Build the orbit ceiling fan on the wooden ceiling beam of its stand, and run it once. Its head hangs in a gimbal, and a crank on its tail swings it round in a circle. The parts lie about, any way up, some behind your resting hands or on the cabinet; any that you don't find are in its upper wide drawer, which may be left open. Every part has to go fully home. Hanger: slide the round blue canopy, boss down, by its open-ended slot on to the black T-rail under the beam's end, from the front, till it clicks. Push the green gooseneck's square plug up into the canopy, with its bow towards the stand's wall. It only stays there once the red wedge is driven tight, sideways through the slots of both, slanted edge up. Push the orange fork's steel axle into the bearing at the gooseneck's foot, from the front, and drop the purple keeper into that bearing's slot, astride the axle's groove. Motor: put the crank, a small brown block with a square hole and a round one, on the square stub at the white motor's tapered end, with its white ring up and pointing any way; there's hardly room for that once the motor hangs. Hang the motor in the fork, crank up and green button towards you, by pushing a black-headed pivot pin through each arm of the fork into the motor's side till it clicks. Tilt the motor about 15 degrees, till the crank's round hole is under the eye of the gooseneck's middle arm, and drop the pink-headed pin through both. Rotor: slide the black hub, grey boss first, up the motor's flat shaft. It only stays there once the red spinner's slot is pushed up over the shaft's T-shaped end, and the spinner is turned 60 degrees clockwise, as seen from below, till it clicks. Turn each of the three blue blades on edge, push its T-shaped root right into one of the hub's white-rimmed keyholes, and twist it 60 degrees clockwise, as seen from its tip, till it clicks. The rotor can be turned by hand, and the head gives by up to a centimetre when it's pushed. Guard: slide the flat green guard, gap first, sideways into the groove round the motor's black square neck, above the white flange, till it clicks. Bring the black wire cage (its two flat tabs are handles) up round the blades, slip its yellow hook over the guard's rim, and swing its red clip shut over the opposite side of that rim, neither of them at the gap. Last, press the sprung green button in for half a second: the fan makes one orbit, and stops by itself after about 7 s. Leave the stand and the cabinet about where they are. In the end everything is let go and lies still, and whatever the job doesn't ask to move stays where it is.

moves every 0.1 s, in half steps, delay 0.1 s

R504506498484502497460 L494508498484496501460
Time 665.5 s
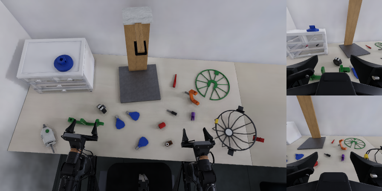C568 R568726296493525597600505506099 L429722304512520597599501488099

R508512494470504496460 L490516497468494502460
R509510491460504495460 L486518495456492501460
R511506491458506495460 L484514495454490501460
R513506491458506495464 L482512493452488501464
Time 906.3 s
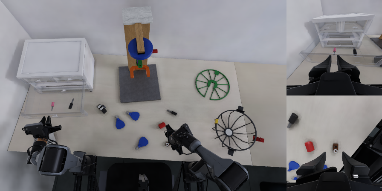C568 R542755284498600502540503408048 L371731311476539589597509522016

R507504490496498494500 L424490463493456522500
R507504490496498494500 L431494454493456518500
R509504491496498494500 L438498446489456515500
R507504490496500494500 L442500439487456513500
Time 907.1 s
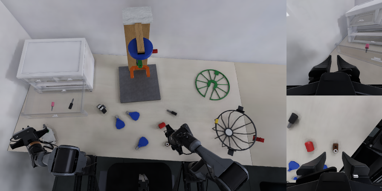C568 R542755284498600502540503408048 L351728295433540563574531559016

R509504491496500494500 L444496441475462510500
R507504490496498494500 L442490441473464510500
R507504490496498494500 L453494449470468502500
R507504490494498494500 L465500458469472492500
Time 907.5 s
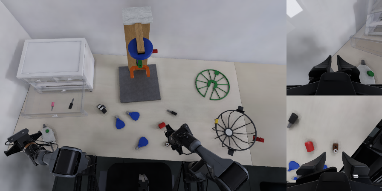C568 R542755284498600502540503408048 L342729285420545540559544568016

R507504490496498494500 L493516482473484478500
R507504490496500494500 L516526503476494465500
R509504491496500494500 L539528522481502457500
R509504489494498494500 L550526527483508455500
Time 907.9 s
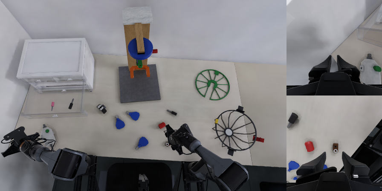C568 R542755284498600502540503408048 L343733282426563523560546566016

R509504489494498494500 L561520542491518456500
R507504490496498494500 L568516558499524460500
R507504492496500494500 L549508549502520474500
R509504489496500494500 L547500551505522478500
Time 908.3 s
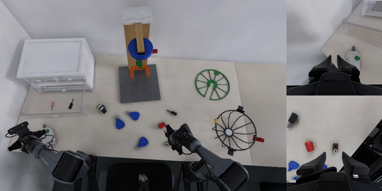C568 R542755284498600502540503409048 L353736288445579527575532558016

R509504489496500494500 L550494557507526478500
R507504490496498494500 L543492553507524482500
R507504490496500494500 L548488557509526481500
R507504492496500494500 L554484563513528481500
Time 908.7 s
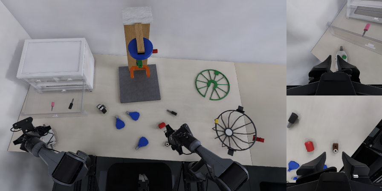C568 R542755284498600502540503408048 L361736296458583535584521551016

R507504492496500494500 L548484555511526485500
R509504491496498494500 L550478555513528487500
R509504491496498494500 L548476555513528487500
R507504492496498494500 L545474553513528489500
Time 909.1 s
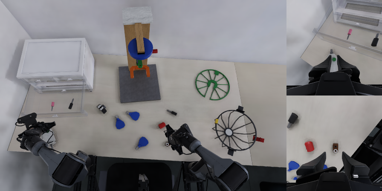C568 R542755284498600502540503408048 L368734303469584545590511541016

R507504490496498494500 L532480538510520493500
R507504490496500494500 L526482532510518495500
R509504491496500494500 L524482531508516496500
R509504491496498494500 L524480531508518498500
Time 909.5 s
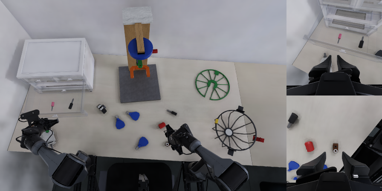C568 R542755284498600502540503408048 L374731309479582553595504532016

R507504492496498494500 L522482527508516498500
R507504490496498494500 L519484523508514498500
R507504490496500494500 L517484521506512498500
R509504491496500494500 L515484521506510498500
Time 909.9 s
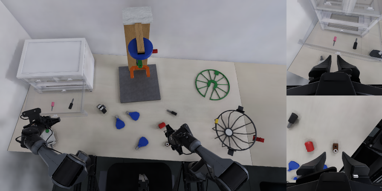C568 R542755284498600502540503408048 L376730311483581557596501526016

R509504491496498494500 L515486521506510498500
R507504492496498494500 L515486519506510498500
R507504490496498494500 L511488515504510500500
R507504490494500494500 L507490512502508500500
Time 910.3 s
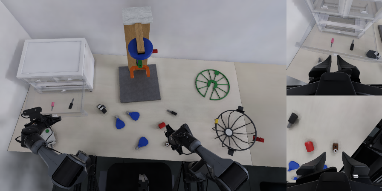C568 R542755284498600502540503408048 L378729313486580559597499524016

R509504491496500494500 L505492510
R507504492496498494500 L503492510
R507504490496498494500 L502494508
R507504490496498494500 L502494508
R509504491496500494500 L502494508
R509504491496500494500 L502494508
R507504492496498494500 L502494508
R507504490496498494500 L502496508
R507504490496498494500 L502496508
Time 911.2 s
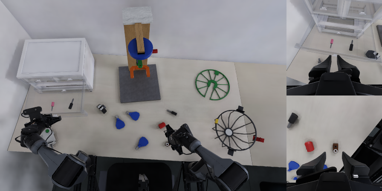C568 R542755284498600502540503408048 L378728313486579560597500523016

R507504492496500494500 L502496506
R509504491496498494500 L502498506
R509504491496498494500 L502498506
R507504490496498494500 L502498506
R507504490496498494500 L502498506
R507504492496500494500 L502498506
R507504492496498494500 L502498506
R509504491496498494500 L502498504
R507504492496498494500
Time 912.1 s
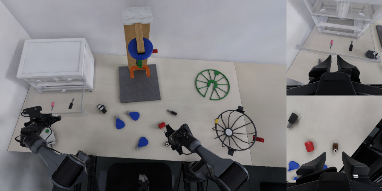C568 R542755284498600502540503408048 L378727314487579560598500522016

R507504492496500494500
R507504492496500494500
R509504491496498494500
R509504491496498494500
R507504492496498494500 L497518476489492491540
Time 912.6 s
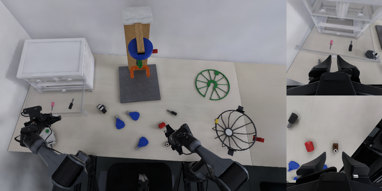C568 R542755284498600502540503408048 L378727314487579560598500521016

R507504490496498494500 L491534452481484483540
R507504490496500494500 L488544437473480478540
R509504491496500494500 L486548431469478478535
R509504491496498494500 L484552433465478480522
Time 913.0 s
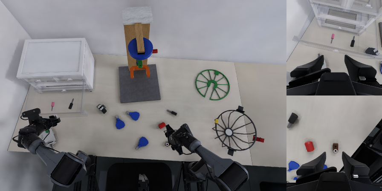C568 R542755284498600502540503408048 L378732308490585552596494527069

R507504490496498494500 L480554435463480480508
R507504490496498494500 L476554439461482482500
R507504492496500494500 L474554443461482484500
R509504491496498494500 L475548445461484488500
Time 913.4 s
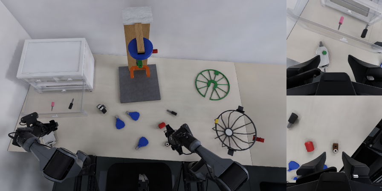C568 R542755284498600502540503408048 L374741298497595530592491539084

R509504491496498494500 L475540451465486492500
R507504490496498494500 L477532457470488496500
R507504490496498494500 L486522473480492497500
R509504491496500494500 L489518477484494499500
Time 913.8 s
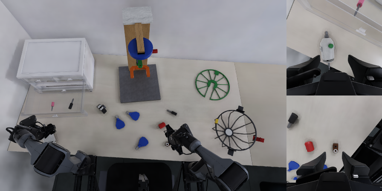C568 R542755284498600502540503408048 L371747292499599514589494546084

R509504491496500494500 L489514479486494499500
R507504490496498494500 L489514479486494499500
R507504490496498494500 L489512479486494499500
R507504492496498494500 L489512481486494501500
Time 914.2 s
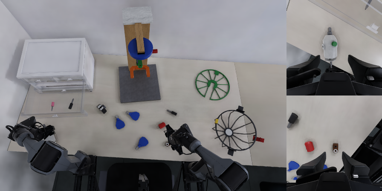C568 R542755284498600502540503408048 L369749289500600508588496548084

R509504491496498494500 L491512481488496501500
R509504491496498494500 L491512481488496501500
R507504492496500494500 L491508485490496501500
R507504490496498494500 L493506488492496500500
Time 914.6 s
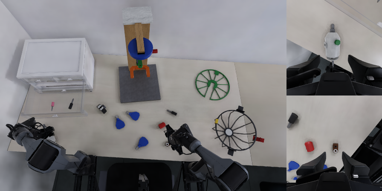C568 R542755284498600502540503408048 L368751287500600503587498550084

R507504490496498494500 L496502492
R507504492496498494500 L498502492
R509504491496498494500 L500502494
R507504492496500494500 L500502494
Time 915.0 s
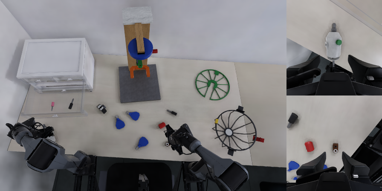C568 R542755284498600502540503408048 L367751287500600501586499551084

R507504490496500494500 L500502494
R507504490496498494500 L498502494
R509504491496498494500 L498502492
R509504491496498494500 L500502494
R507504492496498494500 L500500496
R507504490496498494500 L500500496
R507504490496500494500 L500500496
R507504492496500494500 L500500496
R509504491496498494500 L500500496
R509504491496498494500
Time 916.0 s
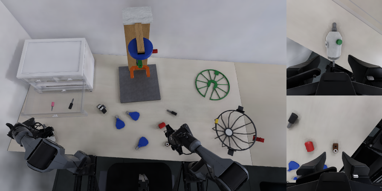C568 R542755284498600502540503408048 L367751287500600500586499551084

R507504492496498494500
R507504490496498494500
R507504490496498494500
R509504491496500494500 L500520498
R509504491496500494500 L500540498500502500500
R507504492496498494500 L500552498
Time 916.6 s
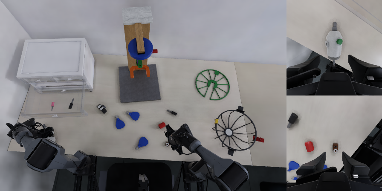C568 R542755284498600502540503408048 L368752286501600500586500551084

R507504490496498494500 L498554498
R507504492496498494500 L498538498
R509504491496500494500 L498532498
R507504492496500494500 L498528498
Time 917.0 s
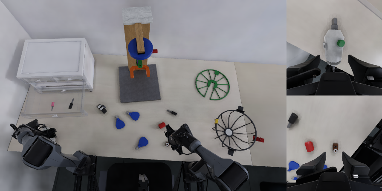C568 R542755284498600502540503408048 L368759286501600499586499551084

R507504492496498494500 L498528498
R507504492496498494500 L498522498
R509504491496498494500 L500522498
R509504491496500494500 L500522498
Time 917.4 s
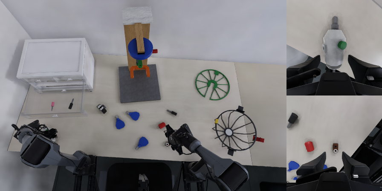C568 R542755284498600502540503408048 L367762286501600499586499551084

R507504492496500494500 L500524498
R507504490496498494500 L500522498
R507504490496498494500 L500516498
R509504491496498494500 L500512498
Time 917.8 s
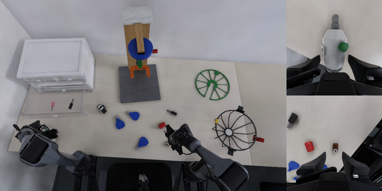C568 R542755284498600502540503408048 L367765286501600499586499551084

R509504491496498494500 L502508496
R509504491496498494500 L502508496
R507504490496498494500 L502506496
R507504490496498494500 L502506498
R507504490496500494500 L500506498
R509504491496500494500 L500506498
R509504491496498494500 L500506496
R507504492496498494500 L502506498
R507504490496498494500 L502506498
R507504492496498494500 L500506498
R509504491496500494500 L500506496
R509504491496500494500 L500508494
R507504492496498494500 L500510494
R507504490496498494500 L500510494
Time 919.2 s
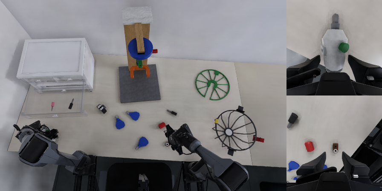C568 R542755284498600502540503408048 L367766286501600499586500551084

R507504490496498494500 L502508494
R509504491496500494500 L502506494
R507504492496498494500 L502506496
R507504492496498494500 L500506496
R507504492496498494500 L500506496
R509504491496500494500 L500506496
R509504491496500494500 L500506496
R507504492496498496500 L500506496
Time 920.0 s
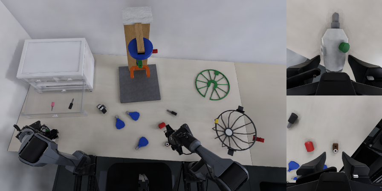C568 R542755284499600502540503408048 L367766286501600499586500551084

R507504492496498496500 L500504496
R507504492496498496500
R507504492496498496500
R507504492496500496500
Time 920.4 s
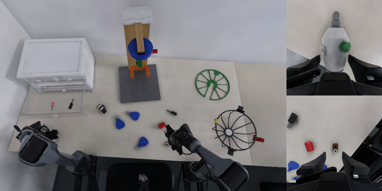C568 R542755284499600502540503409048 L367766286501600500586500551084

R507504492496500496500
R507502492496500496500 L502502500500500500460
R507502492496500496500 L500500500500500500460
R507502492496500496500 L500500500500500500460
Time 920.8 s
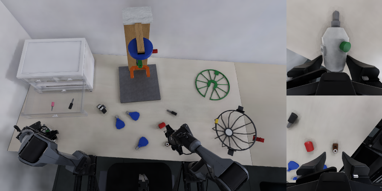C568 R542755284499600502540502409048 L367767285501600500586500551064

R507502492496500496500 L500500500500500500460
R508502494496500496500 L500500500500500500460
R506502494 L500500500500500500460
R504502496
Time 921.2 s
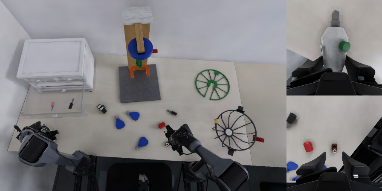C568 R543755283500600501540501409048 L367767285501600500586500550059

R502502498
R502502498
R502502498
R502502498
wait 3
L500482500
L500466500
L500468500
L496472502
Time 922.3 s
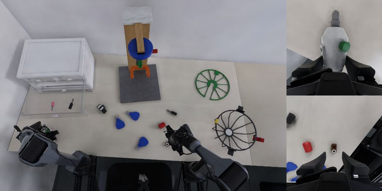C568 R543756283500600500540500409048 L369766285503600498586498550059

L488476507502500506490
L485478509502500508490
L485478509502500508490
L485478509504500506490
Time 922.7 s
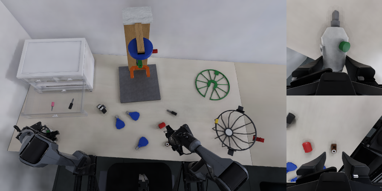C568 R543756283500600500540500409048 L369765284503600498587498550059

L485478509504498506490
L485478511504500506490
L485478511504500508490
L485478511504500508490
L485478511504498506490
L485480511504498506490
L485480509504500506490
L485480509504500506490
L487480511504498506490
L487480511504498506490
